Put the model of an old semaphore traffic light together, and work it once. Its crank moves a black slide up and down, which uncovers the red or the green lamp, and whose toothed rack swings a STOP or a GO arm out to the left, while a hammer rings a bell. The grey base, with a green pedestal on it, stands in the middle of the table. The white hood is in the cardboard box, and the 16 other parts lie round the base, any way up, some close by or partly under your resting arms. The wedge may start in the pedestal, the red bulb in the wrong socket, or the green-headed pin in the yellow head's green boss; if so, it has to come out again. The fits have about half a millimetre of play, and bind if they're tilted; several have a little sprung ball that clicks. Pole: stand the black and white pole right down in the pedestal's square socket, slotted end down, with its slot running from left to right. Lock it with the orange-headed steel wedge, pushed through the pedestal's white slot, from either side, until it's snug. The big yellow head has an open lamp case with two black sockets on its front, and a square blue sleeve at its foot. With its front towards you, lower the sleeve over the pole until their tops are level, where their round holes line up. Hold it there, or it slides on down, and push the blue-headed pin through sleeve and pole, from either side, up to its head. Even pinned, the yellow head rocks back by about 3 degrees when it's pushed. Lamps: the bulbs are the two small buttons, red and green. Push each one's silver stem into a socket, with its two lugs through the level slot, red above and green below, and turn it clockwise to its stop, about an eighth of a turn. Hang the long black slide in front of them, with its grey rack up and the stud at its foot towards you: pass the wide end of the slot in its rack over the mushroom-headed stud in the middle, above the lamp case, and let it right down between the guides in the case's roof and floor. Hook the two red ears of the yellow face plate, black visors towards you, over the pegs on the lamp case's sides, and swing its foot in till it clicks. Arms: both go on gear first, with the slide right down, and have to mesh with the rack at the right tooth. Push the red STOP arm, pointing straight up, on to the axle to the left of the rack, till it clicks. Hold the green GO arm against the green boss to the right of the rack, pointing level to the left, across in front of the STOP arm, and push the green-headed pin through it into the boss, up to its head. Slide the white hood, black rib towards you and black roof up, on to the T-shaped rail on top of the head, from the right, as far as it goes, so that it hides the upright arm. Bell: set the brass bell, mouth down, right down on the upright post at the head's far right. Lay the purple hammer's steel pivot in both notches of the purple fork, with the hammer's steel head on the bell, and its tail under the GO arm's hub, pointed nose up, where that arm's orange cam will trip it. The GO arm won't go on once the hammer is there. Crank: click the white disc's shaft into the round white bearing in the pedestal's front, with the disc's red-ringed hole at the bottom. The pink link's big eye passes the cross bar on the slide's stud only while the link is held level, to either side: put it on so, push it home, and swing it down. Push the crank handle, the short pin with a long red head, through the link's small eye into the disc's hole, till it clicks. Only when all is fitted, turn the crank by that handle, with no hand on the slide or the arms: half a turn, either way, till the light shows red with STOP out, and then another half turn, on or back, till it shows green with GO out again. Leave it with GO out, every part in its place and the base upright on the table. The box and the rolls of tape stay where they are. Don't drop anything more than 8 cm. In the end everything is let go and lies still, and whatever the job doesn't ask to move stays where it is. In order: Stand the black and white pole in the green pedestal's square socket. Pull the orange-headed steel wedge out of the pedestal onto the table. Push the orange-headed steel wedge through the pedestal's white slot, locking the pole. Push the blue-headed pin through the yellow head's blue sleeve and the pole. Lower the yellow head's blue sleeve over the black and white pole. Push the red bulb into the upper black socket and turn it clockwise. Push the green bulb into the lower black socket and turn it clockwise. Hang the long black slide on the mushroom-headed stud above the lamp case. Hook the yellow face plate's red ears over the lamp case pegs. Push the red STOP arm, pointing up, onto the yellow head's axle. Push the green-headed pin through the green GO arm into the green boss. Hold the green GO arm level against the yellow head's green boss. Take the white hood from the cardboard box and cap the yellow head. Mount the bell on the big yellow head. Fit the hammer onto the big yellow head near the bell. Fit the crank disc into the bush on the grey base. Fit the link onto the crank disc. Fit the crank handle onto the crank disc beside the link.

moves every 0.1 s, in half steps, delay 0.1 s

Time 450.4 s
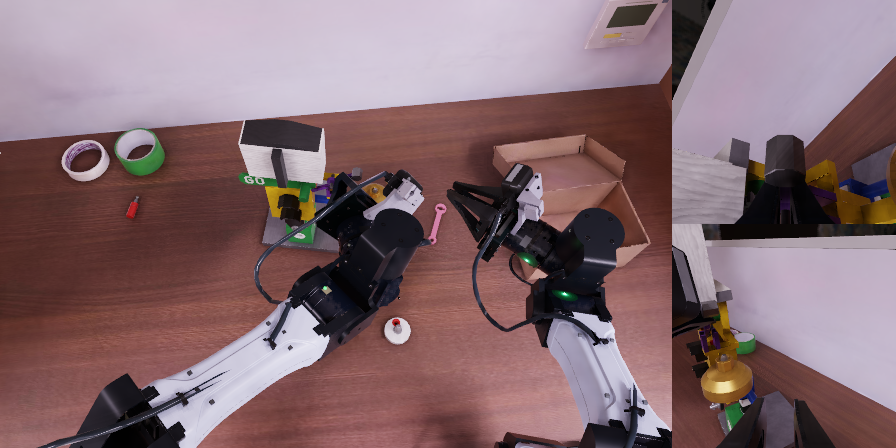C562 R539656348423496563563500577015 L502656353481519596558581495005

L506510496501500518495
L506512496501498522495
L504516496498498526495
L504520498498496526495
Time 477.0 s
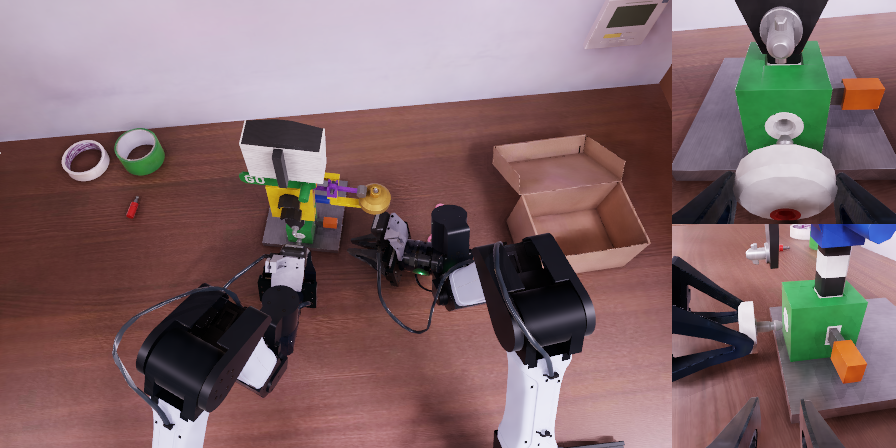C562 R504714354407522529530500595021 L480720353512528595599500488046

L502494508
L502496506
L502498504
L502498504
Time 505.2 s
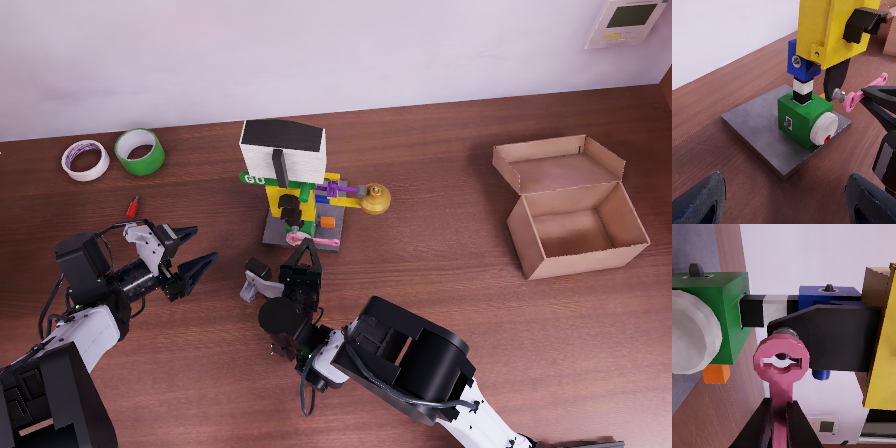C562 R486704353510505599503400504008 L444693346574524563565499424058

hold
R502500500500502500492
R502500502
R504500506
R504500508
R502500508502502500492
R498500508
R496502506
R496506504
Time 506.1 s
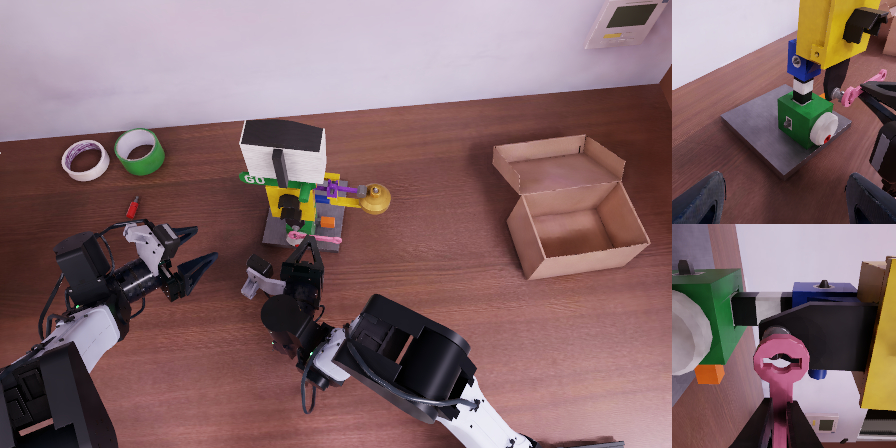C562 R487703353511504599503400504008 L444693346574524563565499424058

R498506504
R498506504
R496506504
R498506504
R498508504
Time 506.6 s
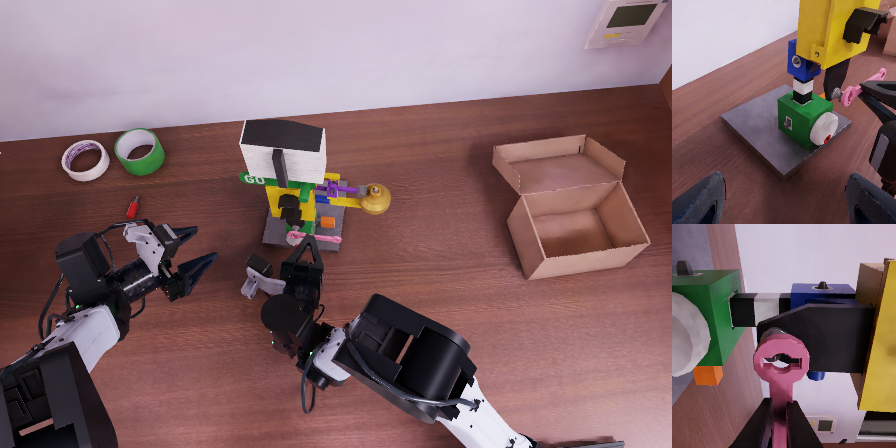C562 R487703354511504599504400503008 L444693346574524563565499424058

R498508502
R498508502
R500508502
R500508502
R500508502
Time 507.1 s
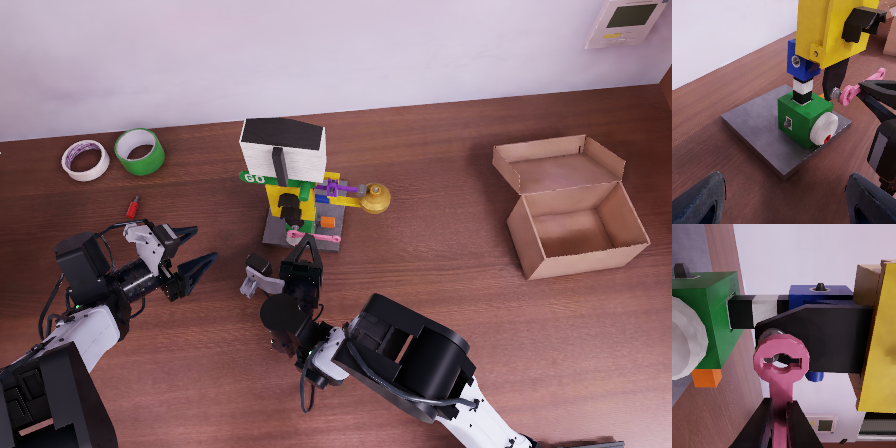C562 R486702354511503599504400503008 L444693346574524563565499424058

R500508500
R500508500
R500508500
R498508496
R495506492
R495504486
R493502482
R495502480500498500492
R497502480
R497502482
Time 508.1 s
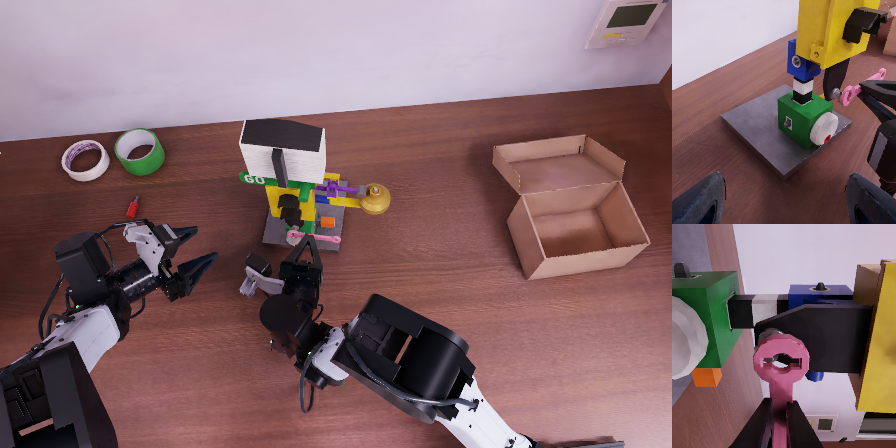C562 R486702354512503599504400503008 L444693346574524563565499424058

R497502482
R499502482
R499502482
R497502482
R501504484
R503506488
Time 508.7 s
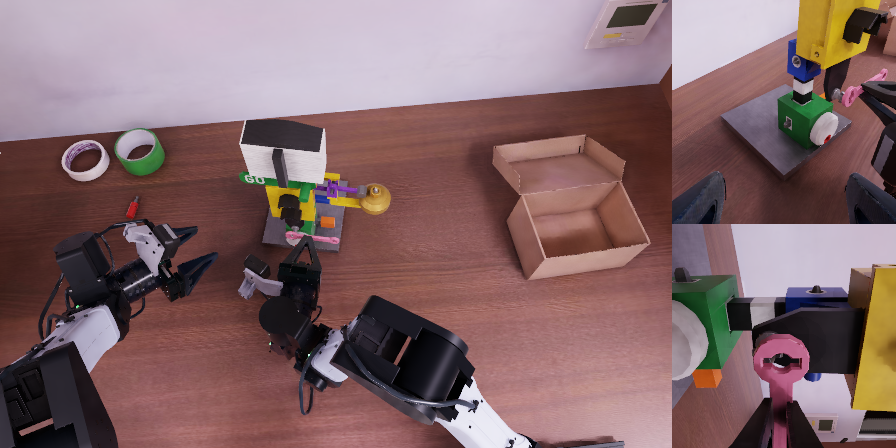C562 R485703352510503599504400503008 L444693346574524563565499424058

R504502492498502498492
R502500496496502498492
R502502496
R500496498498500504492
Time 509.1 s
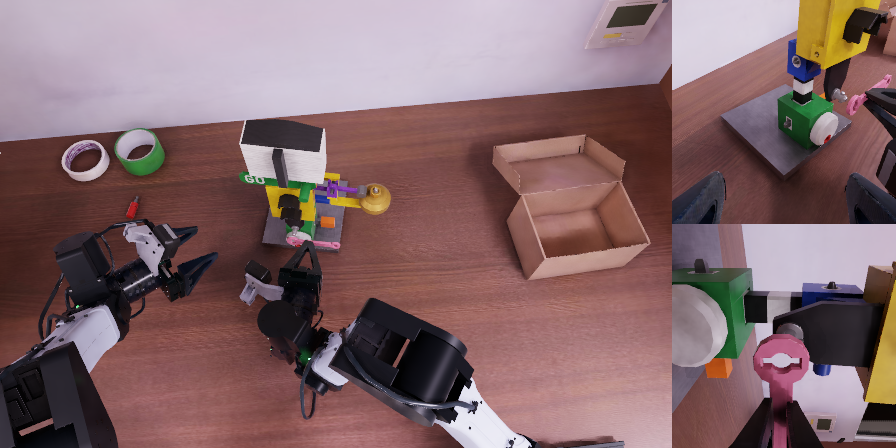C562 R486705351511505599500400505009 L444693346574524563565499424058

R500494500498500504492
R500490500
R498484500502500506492
R498482500502500508492
